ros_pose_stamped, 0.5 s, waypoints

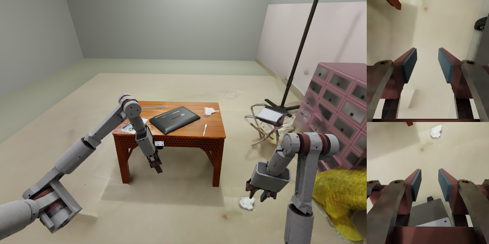R 480 -261 97, 23 -7 -97, -32 -95 -1, 29. L 610 101 102, 4 -25 -97, -99 -17 0, 36. Base. Camera 109 -1 655, 83 0 -55, 1 -100 1
right_pose: {position: {x: 0.4803, y: -0.2608, z: 0.0968}, orientation: {x: 0.979, y: -0.164, z: 0.120, w: 0.017}}
right_gripper: {position: 0.0293}
left_pose: {position: {x: 0.6104, y: 0.1010, z: 0.1024}, orientation: {x: 0.759, y: -0.639, z: 0.096, w: 0.081}}
left_gripper: {position: 0.0357}
base: {forward: 0.0000, left: 0.0000, turn_left: 0.000}

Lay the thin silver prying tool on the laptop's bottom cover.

right_gripper: {position: 0.0292}
left_pose: {position: {x: 0.6107, y: 0.1011, z: 0.1026}, orientation: {x: 0.759, y: -0.639, z: 0.096, w: 0.081}}
left_gripper: {position: 0.0361}
base: {forward: 0.0246, left: 0.0027, turn_left: 0.005}
